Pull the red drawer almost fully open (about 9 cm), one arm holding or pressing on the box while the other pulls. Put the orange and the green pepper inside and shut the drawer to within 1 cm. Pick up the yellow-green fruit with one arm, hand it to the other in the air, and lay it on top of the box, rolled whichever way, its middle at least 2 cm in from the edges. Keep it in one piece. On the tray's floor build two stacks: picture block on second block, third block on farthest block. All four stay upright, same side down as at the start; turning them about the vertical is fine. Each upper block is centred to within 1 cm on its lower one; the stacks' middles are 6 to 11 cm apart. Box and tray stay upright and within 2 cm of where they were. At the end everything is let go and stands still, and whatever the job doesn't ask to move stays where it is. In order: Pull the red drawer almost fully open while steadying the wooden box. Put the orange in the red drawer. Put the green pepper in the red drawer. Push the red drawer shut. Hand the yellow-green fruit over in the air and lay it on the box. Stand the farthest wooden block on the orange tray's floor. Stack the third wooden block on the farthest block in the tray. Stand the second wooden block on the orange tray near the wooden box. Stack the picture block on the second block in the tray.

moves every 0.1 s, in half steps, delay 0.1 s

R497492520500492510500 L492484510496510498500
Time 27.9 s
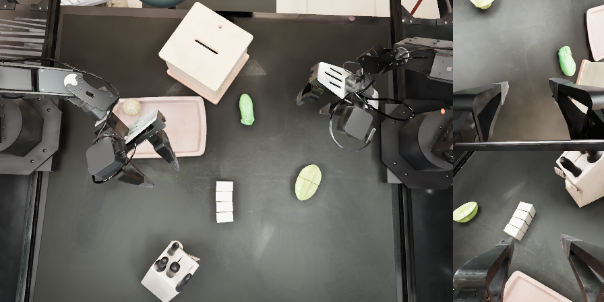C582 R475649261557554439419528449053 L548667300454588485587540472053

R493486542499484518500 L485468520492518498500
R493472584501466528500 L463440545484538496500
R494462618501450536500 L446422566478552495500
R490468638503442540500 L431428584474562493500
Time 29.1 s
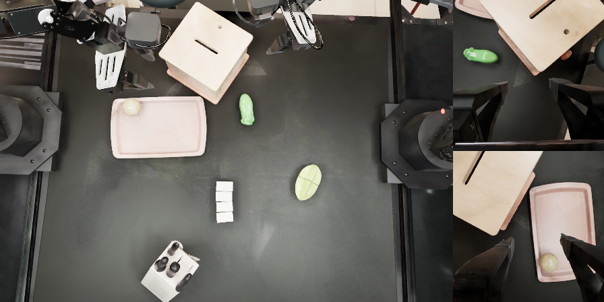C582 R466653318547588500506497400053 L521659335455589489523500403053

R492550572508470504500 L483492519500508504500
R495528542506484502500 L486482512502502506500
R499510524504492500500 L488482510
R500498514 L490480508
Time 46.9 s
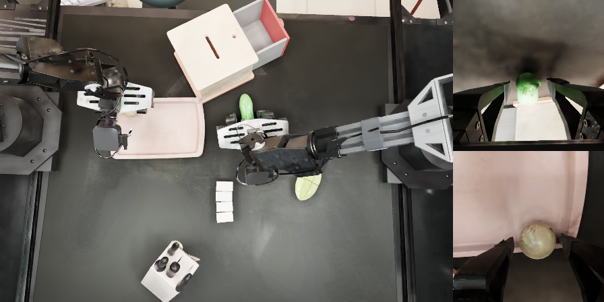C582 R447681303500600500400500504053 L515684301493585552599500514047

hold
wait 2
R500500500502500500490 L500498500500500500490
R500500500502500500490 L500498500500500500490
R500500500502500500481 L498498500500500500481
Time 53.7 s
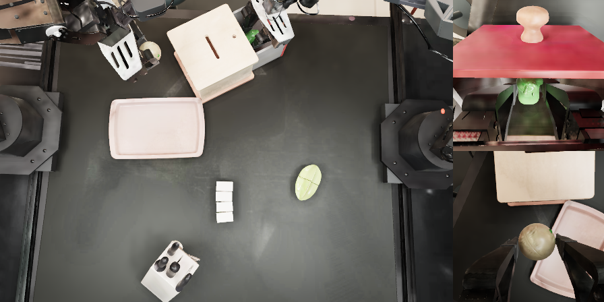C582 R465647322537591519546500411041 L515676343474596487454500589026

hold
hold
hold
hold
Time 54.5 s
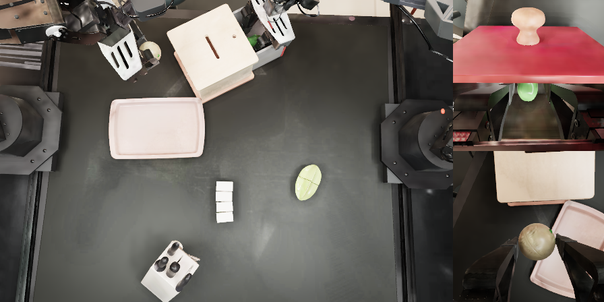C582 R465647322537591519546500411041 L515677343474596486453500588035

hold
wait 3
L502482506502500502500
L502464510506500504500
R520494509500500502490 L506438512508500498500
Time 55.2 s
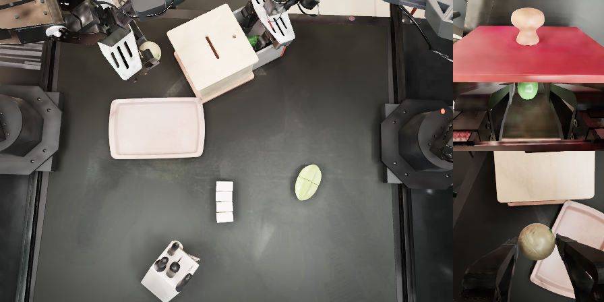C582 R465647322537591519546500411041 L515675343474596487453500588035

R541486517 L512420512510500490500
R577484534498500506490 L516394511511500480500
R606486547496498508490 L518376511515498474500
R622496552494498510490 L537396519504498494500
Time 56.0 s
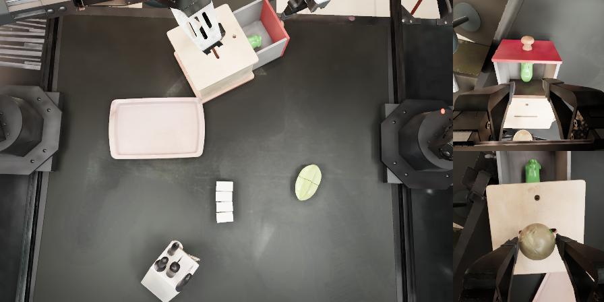C582 R501648336529595515545501411041 L532654352468593482451500587035

R620526560496498506490 L573574542468508559500
R600538551496498506490 L549570526473506545500
R579546544494498506490 L532562515477506533500
R547556529494498508490 L510540500485502516500
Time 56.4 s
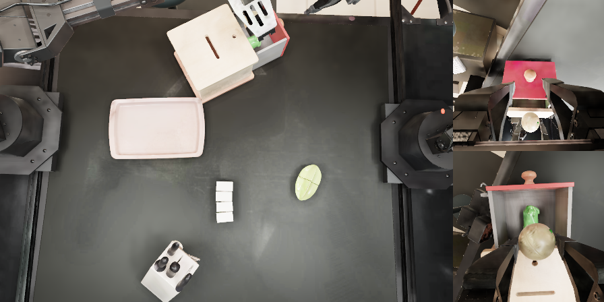C582 R521660344522597512545501411041 L544665359442576471453498588035

R521562519494498508490 L502522496490502506500
R506552514496498506490 L496510494
R504538512496500504490 L496510492
R504524514 L496510492
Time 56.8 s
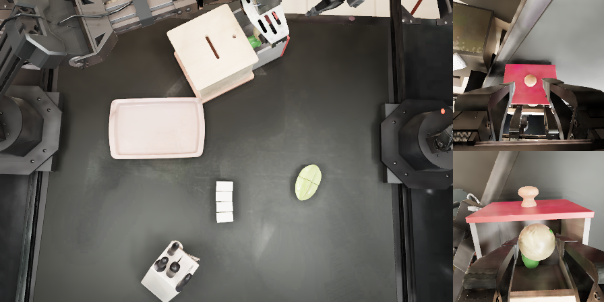C582 R523671345516598509545501411041 L544666359440574470454499589035

R504520512 L498510494
R504502514 L498506496
R500490512 L498504496
R500480510 L498502496
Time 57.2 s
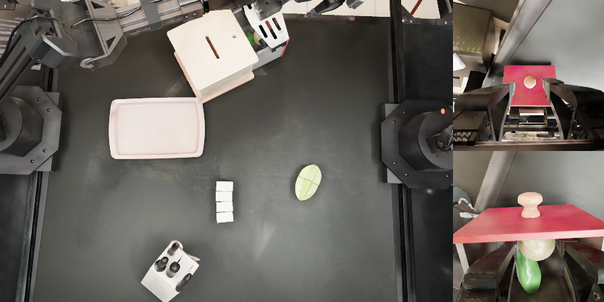C582 R524676345515598508545501411041 L544667359440574469454500589035

R502478508
R500478508
R500478508
R500478508
R500480504
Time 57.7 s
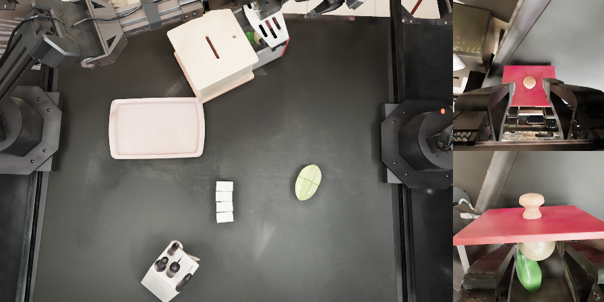C582 R524676346516598508545500411041 L544667359440574469454500589035

R502480502
R502482502
R502484500
R502490500
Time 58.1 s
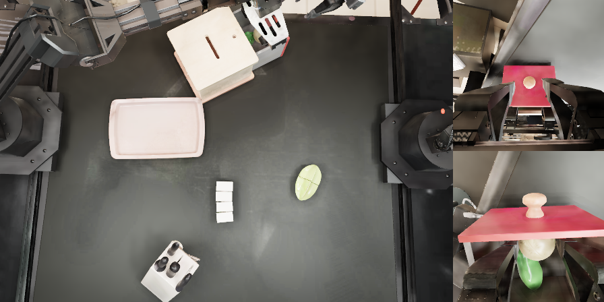C582 R524675346516598509545500411041 L544667358440574469454500589035

R502496500
hold
hold
R500500500500500502514 L502500500500500500518
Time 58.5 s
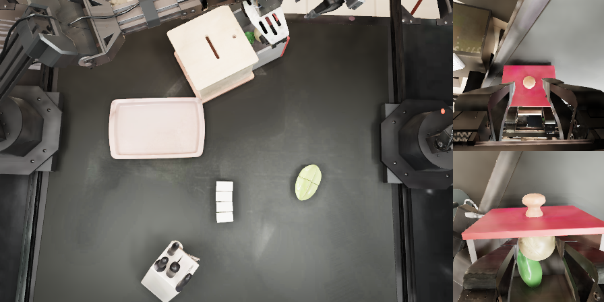C582 R524674346517598509545500411041 L544667358440574469454500589035

R500500500500500502512 L500500502500500500518
R500506498500500502508 L500500500500500500510
R498510498
R498510500
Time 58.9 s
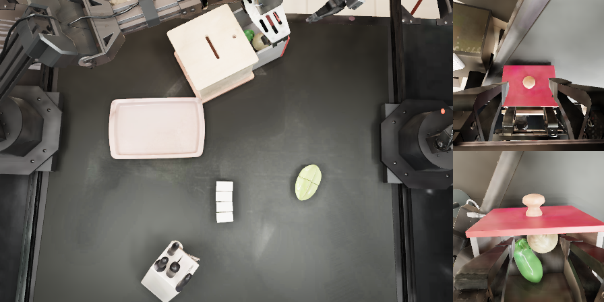C582 R524672347517598509545500411051 L544667358440574468454500589052

R498510500
R498510498
R502492500500498500500
R504474502502500496500
R498446498502500494500
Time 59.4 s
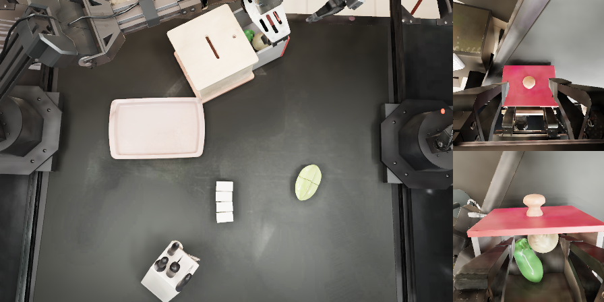C582 R524671347517598509545501411051 L544667358440574468454500589052

R492420492504500492500
R480390489506500488500 L482508491502500496500
R470380487506502488500 L463516481506500490500
R450378486506518486500 L443520468506498488500
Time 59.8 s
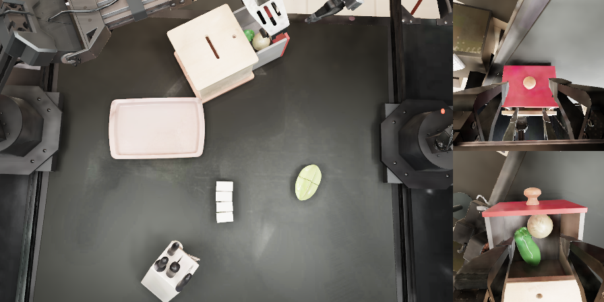C582 R521658345522597512545500411051 L542669357442575469454500589052

R434380488504532486500 L431520460508498488500
R406402493502540486500 L431512462506500492500
R386426494502544486500 L435506464
R372464492502542484500 L437502468
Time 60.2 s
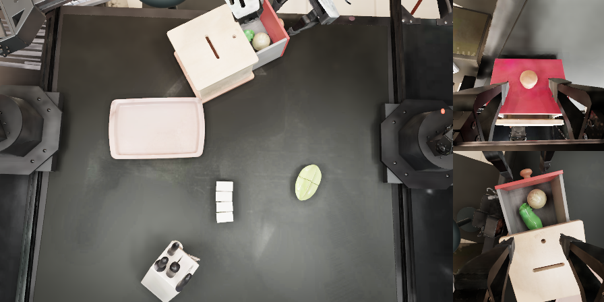C582 R504639344533594506517500402051 L528672349446579471453500588052

R368492486500542486500 L433500468
R371528484500542486500 L429498466
R377552484500544486500 L425496468
R395578485498542488500 L437494474
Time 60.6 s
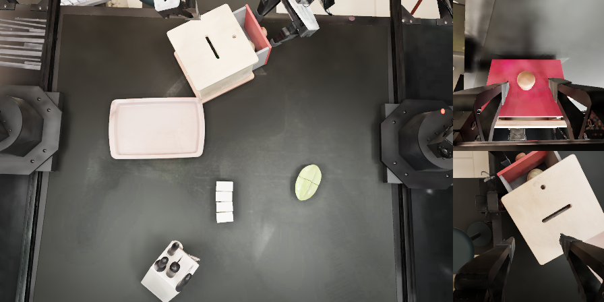C582 R481643342542591496487502401051 L517672343447579471453501588052

R410598487496538490500 L447494482
R438594488496526492500 L460492491
R456578489496516494500 L468494493
R480546491494508496500 L478492499
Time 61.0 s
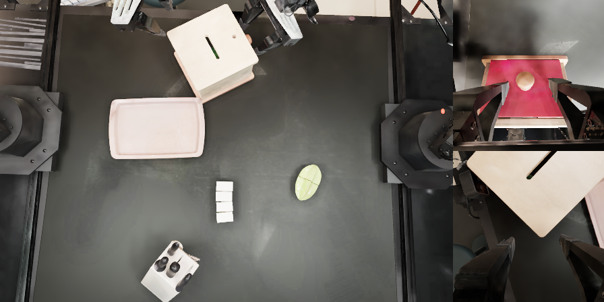C582 R471655341545589489470503405051 L512672340447579471453501588052

R492526492 L486492504
R498516492 L490492506
R498516492 L490492508
R498516492 L490492508
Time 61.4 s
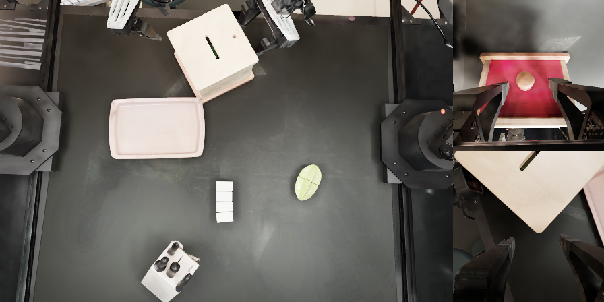C582 R470656341546588488469503405051 L511672339447579471453501588052

R498516492 L492494506
R498514494 L494494504
R500512498 L496496502
R500506498 L496498502
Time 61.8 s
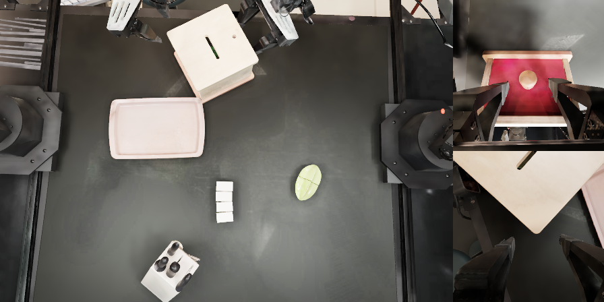C582 R470658340545588486469501405051 L510672340446579471453500588052

hold
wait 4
L520490509
L541480519
L568466494502528490500
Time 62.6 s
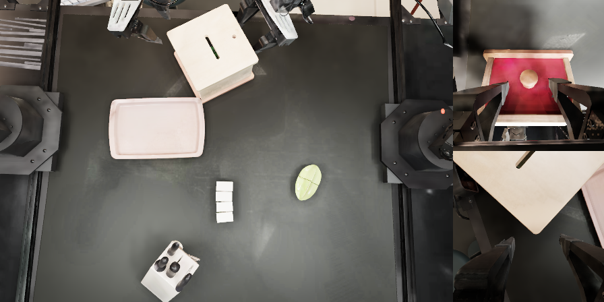C582 R470658340545588486469500405051 L511671340446579471453501588052

L589456469507556480500
R506514500 L566458436511570476500
R512528498 L537470411511568474500
R520530491 L496488428507538482500
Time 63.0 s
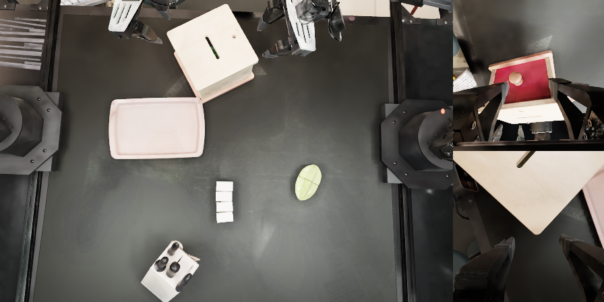C582 R470660340545588486470500404051 L521663332450587494494503600052

R526524487 L471498461508510492500
R531512483 L472506499504500496500
R532504485 L468506513
R522496489502496500500 L482508515502494498500
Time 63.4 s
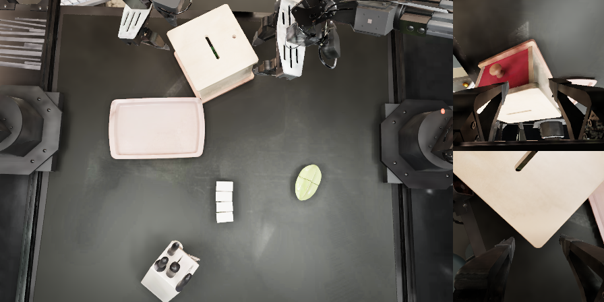C582 R474664338544588485470499404051 L515662328453588499498501600052

R514492492502490500500 L494508512502490498500
R504492486502480498500 L499506520500478498500
R497492476502472498500 L497502530500470500500
R495486470504466496500 L495502536500464500500
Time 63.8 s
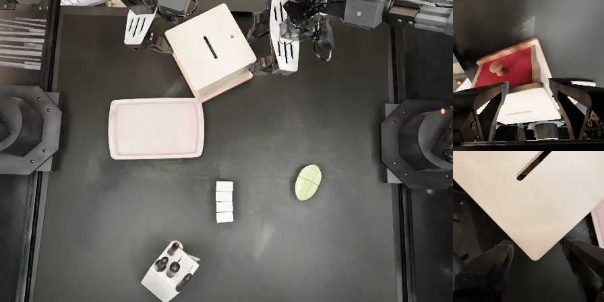C582 R473665337545589491483498402051 L514663329454589493486500599053

R497486464504462496500 L493502540500460500500
R499488460504464498500 L491502540500460500500
R503488460504466498500 L489500540500462500500
R505488464504472496500 L489498536500468500500
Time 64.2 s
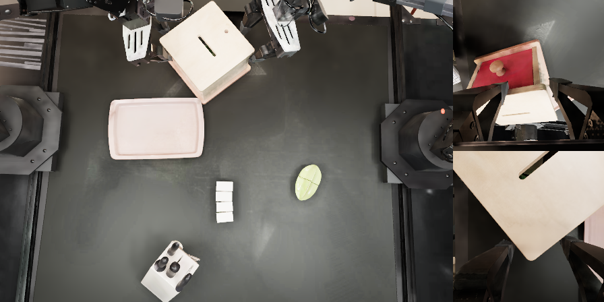C582 R471665332545589503510498401052 L512663335458589482461500592053

R507488470506478496500 L491496532500472502500
R509486476506486496500 L493496524500482502500
R511486480506494496500 L495496518500488502500
R512488488 L498496514
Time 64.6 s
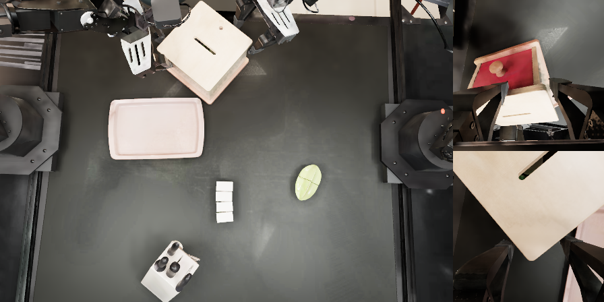C582 R470665329544589510524500403052 L510664338461589475448501585053

R512488490504504496500 L500496512
R512488490504504496500 L500496512
R512488490502504496500 L500496510
R512488490504504496500 L500496510
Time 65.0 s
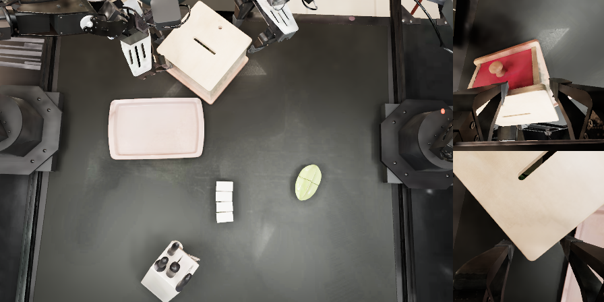C582 R470665329544589511524500403052 L510664338462589475447501585053

R512488492504504496500 L500496508
R510490494 L500496506
R508492498 L498498504
R506492500
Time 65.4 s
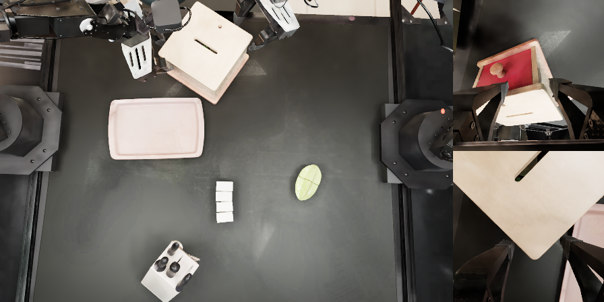C582 R471664328545589511523500403052 L511663339461589475448501585053

R504494502
R504494500
R504494500
R504494500
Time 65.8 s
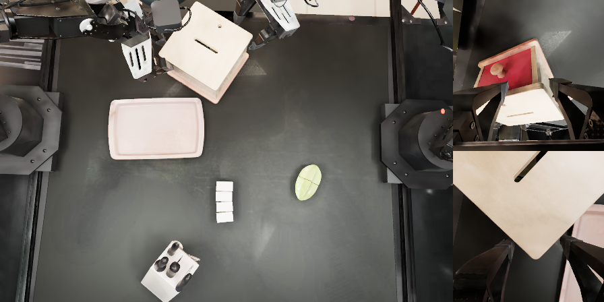C582 R471664328545589511523501403052 L511663340461589476448500585053

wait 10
R492498500500502500500 L512500500500502500500
R480498499500504500500 L522500501500504500500
R464492495 L542494501
R448492496 L562486498
R450470488494496510500 L587476479498498498500
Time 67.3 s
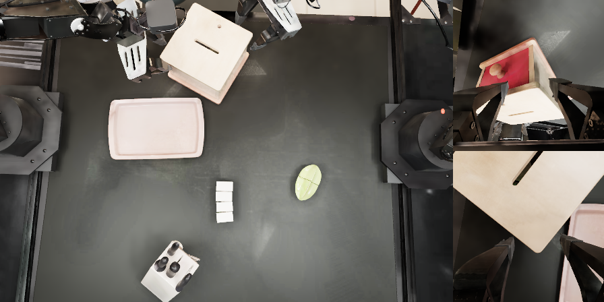C582 R470659326549586511518502402052 L514662339459588477449499586053

R457448483493496516500 L603468457498496498500
R489438460491494524500 L597484417494482500500
R516438437491496532500 L589510389492470502500
R533458417491498536500 L580528373488464502500
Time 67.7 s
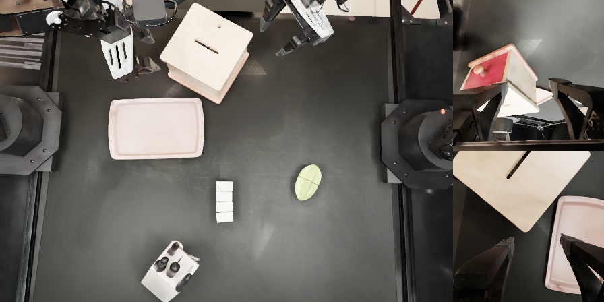C582 R469646318541591508520500402052 L528658329459587472441498581053

R539478415493498538500 L576532368488464500500
R530508437493496534500 L574534364488462500500
R521526457497496528500 L574534360488462502500
R506528490499494520500 L576534362488462502500
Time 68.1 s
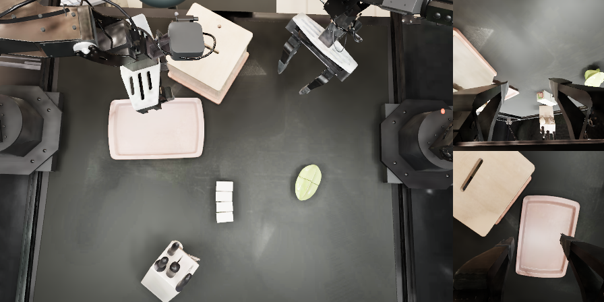C582 R477642302526596505518500402052 L539663304463583458423498564053

R494524506498492514500 L576534364488462502500
R491520516500492510500 L576534366488462500500
R489520520500492508500 L576534370488464500500
R489520520500492508500 L567530392490470498500
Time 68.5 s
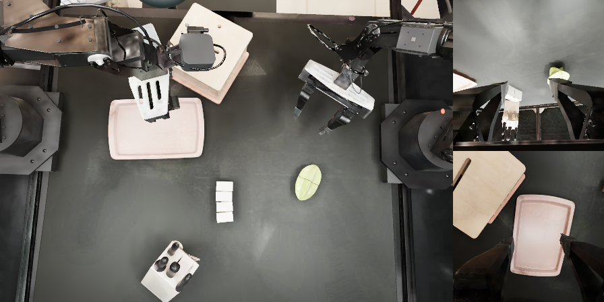C582 R478643301525597505519500402052 L548667282470580447411497546053

R489520520500492508500 L555526416492476496500
R489516516500494508500 L540520451494486496500
R490512512500496506500 L531516473494492494500
R494508508 L526512485496496494500
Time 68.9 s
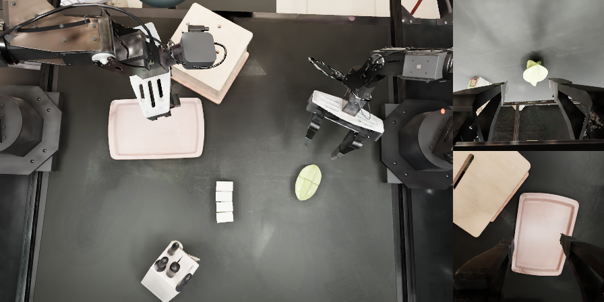C582 R477644303522597505521501402052 L551668275473578444408496539053

R496504504 L524512487496498492500
R498504502 L524512487496496492500
R498504500 L522512487496496494500
L520510489496498494500
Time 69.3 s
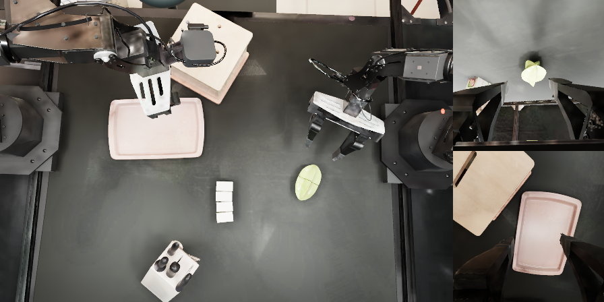C582 R477645303522597505521501402052 L552669275474578444408497539053

L512506494
L506504498
L504502500
hold
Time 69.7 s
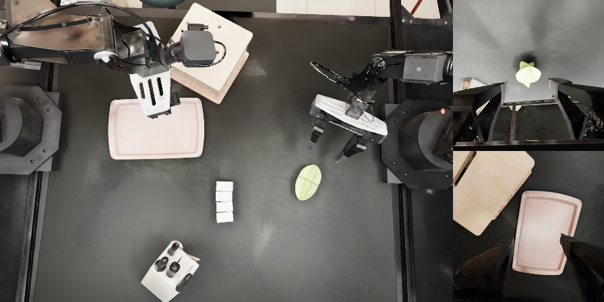C582 R476645303522597505521501402052 L554669274476578442408500538053

hold
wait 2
L496518494
L492538486
L489550478
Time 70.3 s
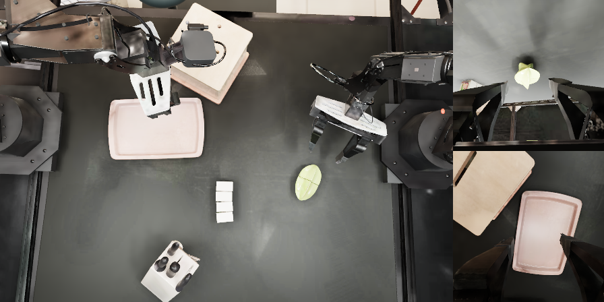C582 R476645303522597506521501402052 L554672273476578442408500539053

L487554470
L487540468
L489524470
L489512470
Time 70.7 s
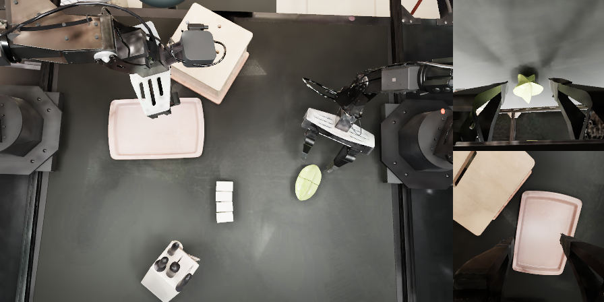C582 R476645303522597506521501402052 L551680268476578442408500539053

L489506472
L493502480
L498500490
L498500496
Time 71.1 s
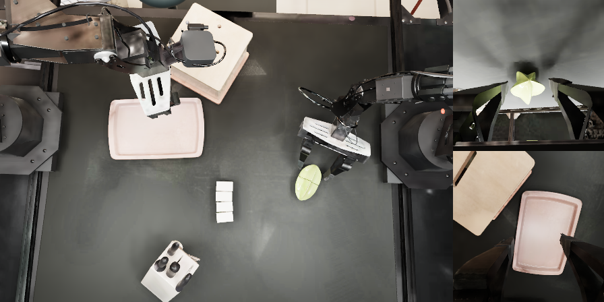C582 R476645303522597506521501402052 L550680265476578442408500538053

hold
hold
L500500498500498502495
L500500498500500502495
L500500498500500500494
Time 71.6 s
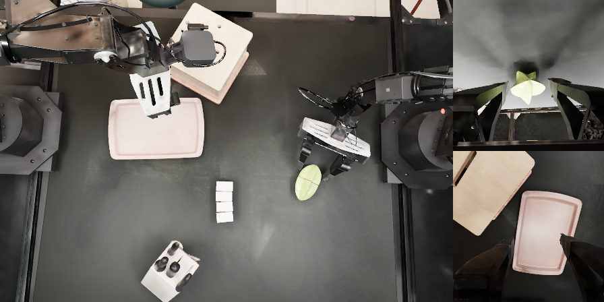C582 R476645303522597506521501402052 L550680265475578442408499539048

L502500498500498500494
L500500500500498500494
L500500500500500500494
L498500502500500500495
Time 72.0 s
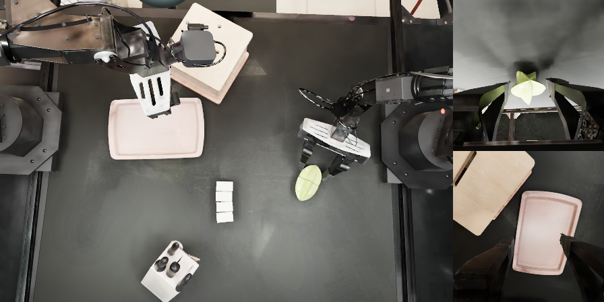C582 R476645303522597506521501402052 L550680265475578442408499538045

L500500502500500500495
R512502502 L496482500502500508507
R526504503 L492464500504498514500
R550506506 L494440502502500506500
R566504510 L498426504498500492500
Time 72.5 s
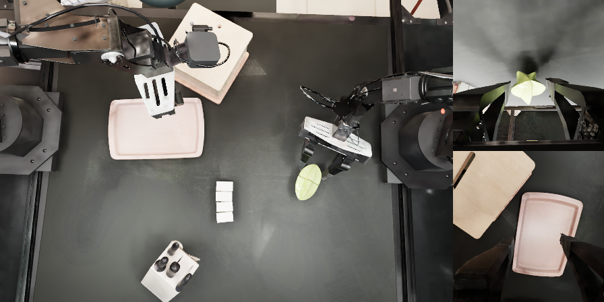C582 R480646304520598505521501402052 L550676265473578443408496538045

R562502508 L469424535498520492500
R550500506 L442428566500538498500
R530498503 L419432591502552502500
R516492500 L411434599502556502500
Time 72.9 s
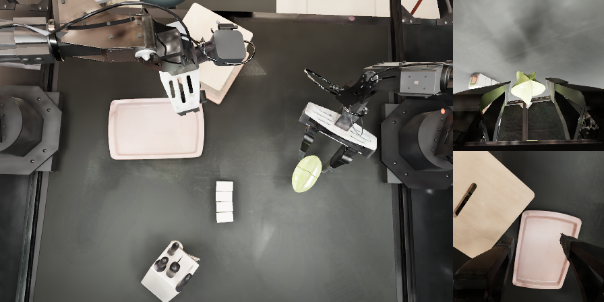C582 R488648305520598505521501402052 L543664273467578447416502555045

R510492500 L407436601504556504500
R506492498 L405436603504556504500
R506492498 L405436605504558504500
R506490498 L405438607504558502500
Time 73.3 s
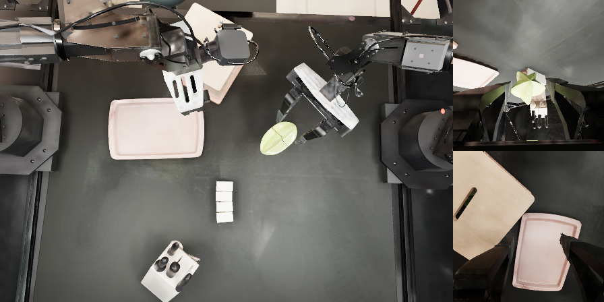C582 R489648306521598505521501402052 L528654289452579462440502580045

R504492500 L407438605504556502500
R502494500 L409438603504554504500
L427448584504544504500
L444456570504534504500
